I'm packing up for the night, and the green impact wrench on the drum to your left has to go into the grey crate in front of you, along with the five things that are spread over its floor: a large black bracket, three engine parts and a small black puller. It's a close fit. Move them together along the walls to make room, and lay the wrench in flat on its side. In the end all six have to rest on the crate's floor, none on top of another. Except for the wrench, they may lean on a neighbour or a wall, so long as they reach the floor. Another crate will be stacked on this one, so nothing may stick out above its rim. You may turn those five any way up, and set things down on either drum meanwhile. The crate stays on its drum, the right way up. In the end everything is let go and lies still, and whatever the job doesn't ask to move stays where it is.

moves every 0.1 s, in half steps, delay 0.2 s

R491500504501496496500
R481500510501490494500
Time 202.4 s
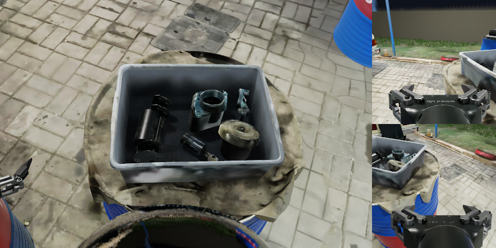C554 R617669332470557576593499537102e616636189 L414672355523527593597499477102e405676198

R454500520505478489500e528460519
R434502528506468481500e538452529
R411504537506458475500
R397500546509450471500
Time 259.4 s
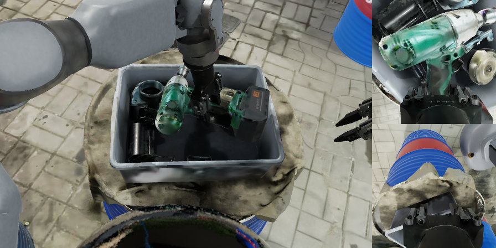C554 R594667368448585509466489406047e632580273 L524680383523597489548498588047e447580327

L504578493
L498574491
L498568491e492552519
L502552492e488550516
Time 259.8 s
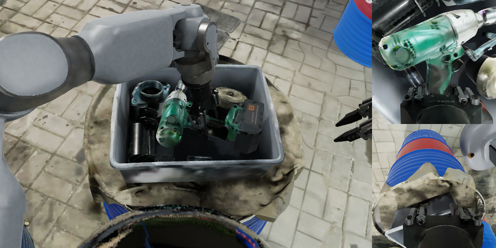C554 R594667368448585509466489406047e632580273 L525692383524597490547498588047e446588330

L507538489
L510522494
L505516497
L501516494e488526506
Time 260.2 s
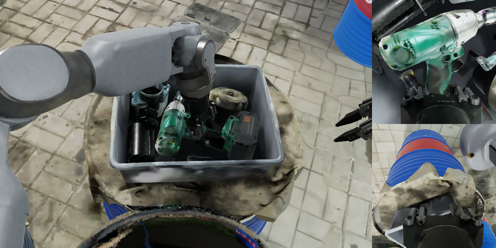C554 R594667368448585509466489406047e632580273 L524701382523597489547499588047e444595332

L500516490e484530507
L501512486
L503510486
L503510486
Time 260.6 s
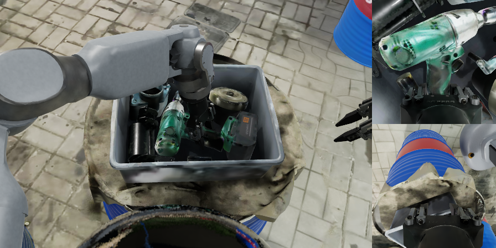C554 R594667368448585509466489406047e632580273 L524703383524597490547497588047e442598333

L503510486
L503510486
L503510486
L503510486
L503510486
L503510488
L502508490
L502508490
L502508490
L502508490
L502508490
L502508490
L502508490
L502508490
L502508492
L502508492
L502508490
L502508490498502502514
L502508492498502502512
L500508492498502502510
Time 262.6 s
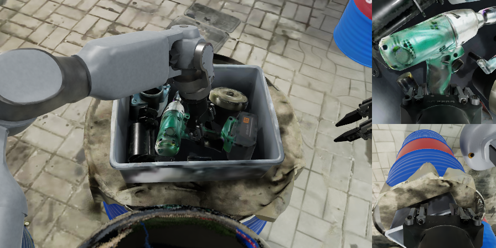C554 R594667368448585509466489406047e632580273 L524703383524597490547497588047e442599333

L490506500
L489506502
L489506504
L489506504
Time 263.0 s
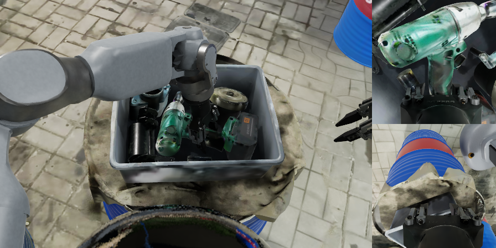C554 R594667368448585509466489406047e632580273 L526703381524596488549498587057e443599333

L487496503
L485486505
L477458509
L471438512e475474492
L455418518502496500500e462462485
L444410520502492500500
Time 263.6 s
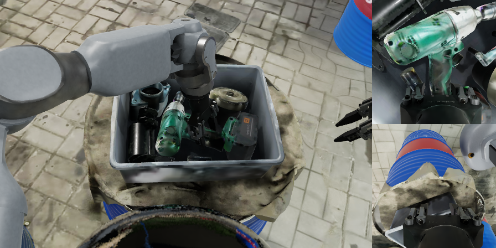C554 R594667368448585509466489406047e632580273 L524697382524596488549499587058e441595332

L413426529506486501500
L393448529508482502500
L375470527506478501500
L373476526506478501500
